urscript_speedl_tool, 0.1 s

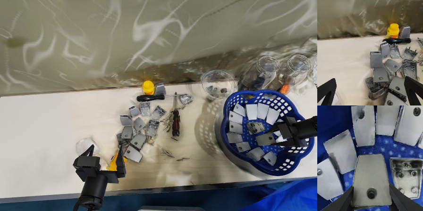R 399 638 145, -54 84 -8, -15 -1 99, 40. L -172 533 92, 4 36 93, 100 0 -5, 89. Camera 677, -2 91 41, 100 2 0

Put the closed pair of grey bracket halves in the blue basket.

speedl(in_tool([-0.007, -0.015, 0.041, 0.06, -0.04, -0.03]), a=5) # right
rq_move(183) # right
speedl(in_tool([0.000, 0.000, 0.000, 0.00, 0.00, 0.00]), a=5) # left
rq_move(3) # left
